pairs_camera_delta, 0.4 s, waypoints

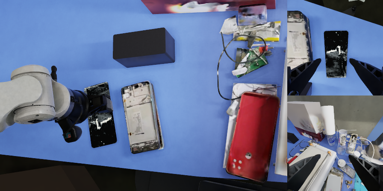R 441 -54 554, -3 -63 78, 90 -35 -25, 82. L -124 41 932, 33 19 93, -93 23 29, 82. Camera 856, -35 -19 -92

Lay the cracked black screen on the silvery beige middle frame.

L: position x=+5 y=+8 z=+25 rotation rx=-0.2 ry=-0.2 rz=+0.1 grip=+1
